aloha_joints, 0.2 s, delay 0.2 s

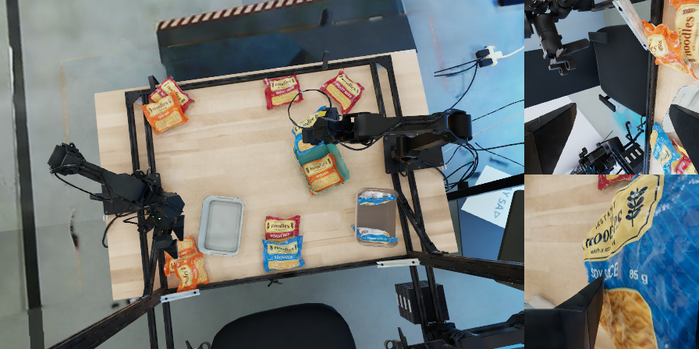R joints -9 78 63 -48 9 80, 77 -141 177, 23 41 -88, 2 -91 -42, 35. L joints -30 44 44 -46 38 135, -205 324 232, -81 -15 -57, 59 -10 -80, 79. Camera -209 74 1448, 15 -2 -99, -15 -99 0
[-0.529, 0.773, 0.766, -0.795, 0.662, 2.354, 0.99, -0.163, 1.362, 1.096, -0.837, 0.156, 1.401, 0.43]

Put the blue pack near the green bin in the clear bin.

[-0.529, 0.773, 0.766, -0.795, 0.662, 2.354, 1.00, 0.234, 1.374, 1.134, -1.016, 0.201, 1.416, 0.00]
